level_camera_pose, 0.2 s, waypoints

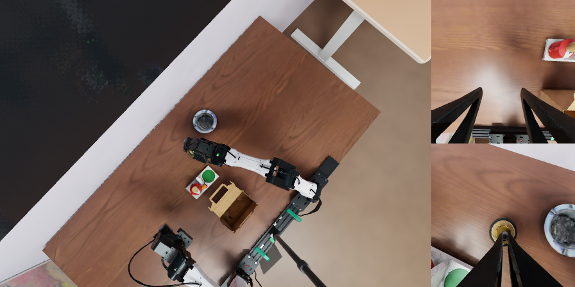R -106 1274 146, -50 85 18, 34 0 94, 9. L -169 1163 -235, -18 97 16, 67 1 74, 60. Camera 1345, -1 99 13, 100 1 0
R474819287450585518534500594009 L458791191482597516567501574060

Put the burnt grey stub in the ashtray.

R474817287450585518534500594002
